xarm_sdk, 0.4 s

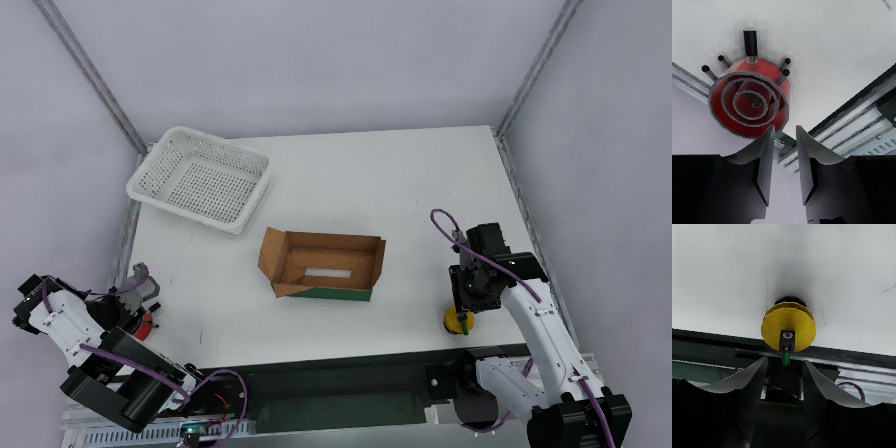R 142 -299 108, 17 1 -99, 7 -100 0, 38. L 147 469 98, 24 -20 -95, -75 -66 -5, 25. Camera -85 13 959, 48 -3 -88, -6 -100 0
right.set_servo_cartesian([141.6, -299.2, 108.5, 179.9, -9.6, 3.9])
right.set_gripper_position(357)
left.set_servo_cartesian([146.6, 469.1, 97.7, -177.2, -17.9, -49.6])
left.set_gripper_position(235)

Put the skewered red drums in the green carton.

right.set_servo_cartesian([141.5, -299.5, 108.5, 179.8, -9.6, 3.8])
right.set_gripper_position(355)
left.set_servo_cartesian([139.8, 461.3, 88.8, -179.4, -17.8, -48.9])
left.set_gripper_position(238)
